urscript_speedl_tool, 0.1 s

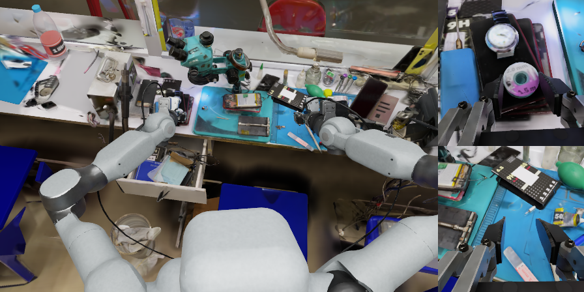R 302 1000 703, -11 70 70, 99 0 15, 38. L -170 1094 770, 7 74 67, 99 0 -10, 40. Camera 1127, 0 87 49, 100 0 0

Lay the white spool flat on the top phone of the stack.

speedl(in_tool([-0.024, -0.035, 0.049, 0.51, -0.18, -0.55]), a=5) # right
rq_move(159) # right
speedl(in_tool([-0.002, -0.003, -0.002, 0.00, 0.00, 0.00]), a=5) # left
rq_move(117) # left
